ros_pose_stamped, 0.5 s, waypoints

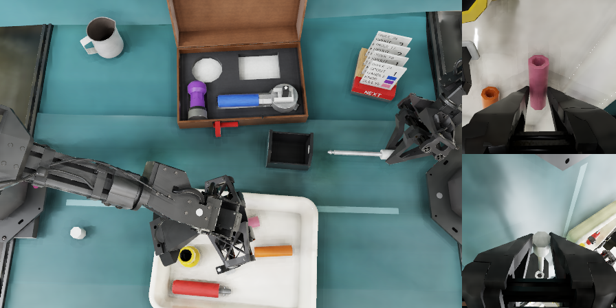R 76 -299 48, -49 51 -71, -81 4 58, 17. L -59 -12 24, 5 -25 -97, 96 27 -1, 18. Camera -159 -11 792, 30 3 -95, 2 -100 -2
right_pose: {position: {x: 0.0759, y: -0.2988, z: 0.0479}, orientation: {x: 0.582, y: -0.719, z: -0.379, w: 0.032}}
right_gripper: {position: 0.0166}
left_pose: {position: {x: -0.0589, y: -0.0115, z: 0.0236}, orientation: {x: 0.599, y: 0.790, z: -0.083, w: 0.097}}
left_gripper: {position: 0.0182}

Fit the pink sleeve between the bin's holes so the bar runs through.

right_pose: {position: {x: 0.0761, y: -0.2900, z: 0.0482}, orientation: {x: 0.581, y: -0.720, z: -0.378, w: 0.030}}
right_gripper: {position: 0.0000}
left_pose: {position: {x: -0.0483, y: -0.0124, z: 0.0908}, orientation: {x: 0.501, y: 0.856, z: -0.095, w: 0.087}}
left_gripper: {position: 0.0000}
